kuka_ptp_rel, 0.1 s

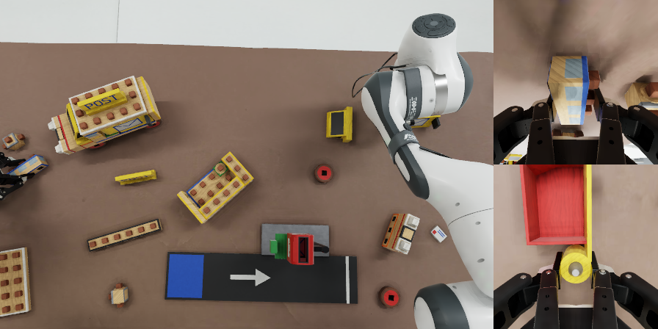R joints 8 50 -9 -61 -7 99 91, 714 -420 42, -19 -26 -95, -98 -4 21, 31. L joints -4 21 28 -120 -56 131 -61, 568 585 20, 30 -40 -87, 81 59 0, 44. Camera 450 10 878, 15 -2 -99, 0 -100 2

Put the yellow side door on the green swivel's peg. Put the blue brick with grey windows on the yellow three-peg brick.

R: PTP_REL {A1 0.19, A2 -0.86, A3 0.33, A4 0.52, A5 -0.17, A6 -1.44, A7 -0.92}
R: GRIP(0.0)
L: PTP_REL {A1 -0.92, A2 -2.65, A3 0.51, A4 -1.29, A5 2.48, A6 0.16, A7 -1.35}
L: GRIP(3.6)
